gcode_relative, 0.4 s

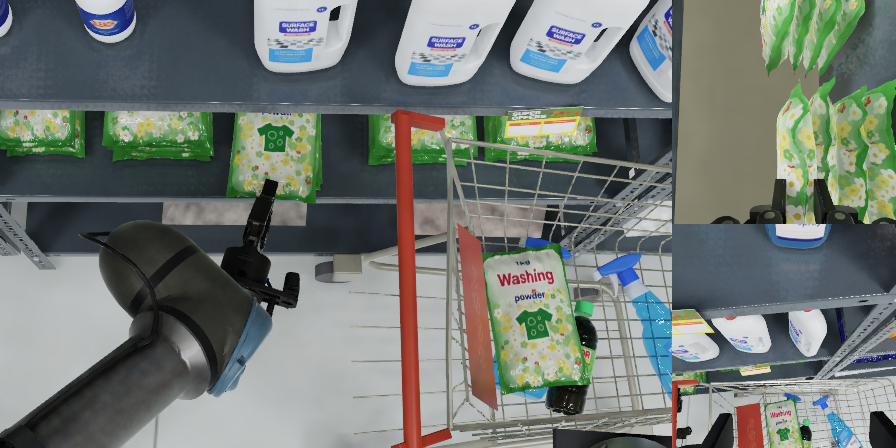R 376 -458 117, 45 0 -89, 0 -100 0, 88. L 457 20 -672, 98 -21 -6, -6 1 -100, 20. Camera -3 1 717, 28 -6 -96, 6 -99 8

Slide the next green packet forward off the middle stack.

T2 G91 G1 X-5.9 Y0.7 Z1.5 A0.2 B0.1 C-0.3 S0.0
